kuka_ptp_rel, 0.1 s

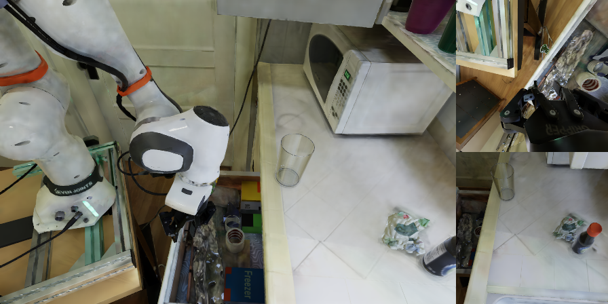R joints -8 -3 -33 -160 -29 145 69, 224 -239 -45, -29 -8 -95, 95 9 -30, 42. Camera 211 -565 555, 27 66 -70, 92 -38 0

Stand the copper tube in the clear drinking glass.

PTP_REL {A1 -1.22, A2 2.47, A3 0.10, A4 2.89, A5 4.31, A6 -0.87, A7 0.08}
GRIP(42.4)
